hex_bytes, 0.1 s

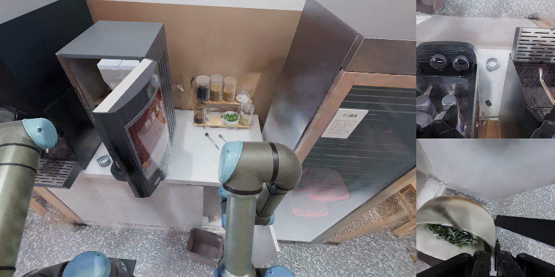R 169 1114 385, 19 96 -19, 36 -25 -90, 6. L -557 525 500, 2 86 51, -100 0 4, 88. Camera 969, 2 73 69, 100 -3 0

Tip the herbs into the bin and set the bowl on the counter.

80A7F88197F180A7F0FED800800800800800800000
